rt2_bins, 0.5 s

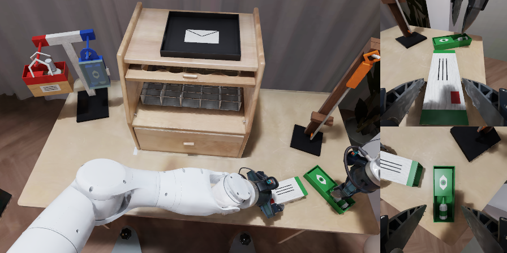R 377 -510 70, 12 9 -99, 58 -82 0, 76. L 362 -303 37, 25 -72 -64, -94 -33 0, 82. Camera 83 -40 821, 56 3 -83, 5 -100 0

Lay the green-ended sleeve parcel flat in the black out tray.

0 128 128 128 128 128 128 33 128 128 118 128 128 128 21
